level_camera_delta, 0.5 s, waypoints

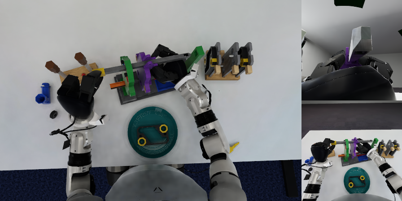R 12 505 212, -74 -66 -15, -21 1 98, 26, tips -12 65 124, -13 99 122, -48 41 56. L -137 480 168, 38 10 92, 14 -99 5, 17, tips 7 65 122, 9 89 129, 47 35 55. Camera 692, 1 98 20, 100 -1 0

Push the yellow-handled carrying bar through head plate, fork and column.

R500500500500500500476t500500500i500501500 L505500500500500500484t500500500i500501500
